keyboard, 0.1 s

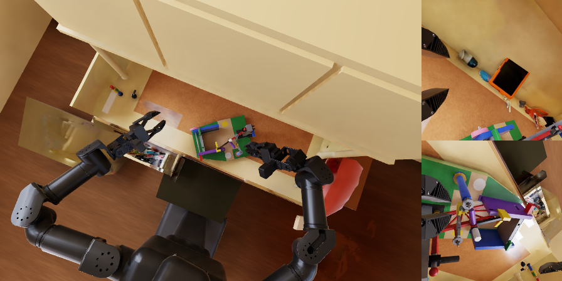R 182 981 79, -63 73 27, -30 -55 78, 17. L -229 942 218, 69 31 66, 35 65 -67, 45. Camera 1126, 0 99 12, 100 0 0

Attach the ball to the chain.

L> a6 f1 w2 k1 q1
